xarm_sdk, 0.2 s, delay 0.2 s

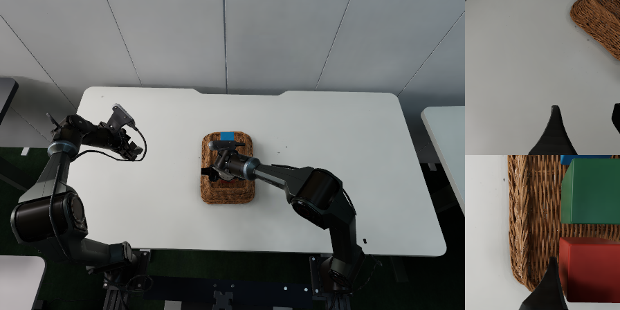R 292 14 101, 27 2 -96, 4 -100 -1, 62. L 337 314 211, 35 -32 -88, -69 -72 -1, 56. Camera -104 -11 970, 48 1 -88, 3 -100 0
right.set_servo_cartesian([291.9, 14.2, 100.7, -179.3, -15.6, 2.0])
right.set_gripper_position(542)
left.set_servo_cartesian([336.6, 313.8, 210.8, -179.3, -28.1, -44.0])
left.set_gripper_position(489)

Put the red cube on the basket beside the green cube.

right.set_servo_cartesian([291.6, 14.4, 102.6, -179.8, -15.4, 2.0])
right.set_gripper_position(561)
left.set_servo_cartesian([336.8, 313.8, 210.8, -179.3, -28.1, -44.1])
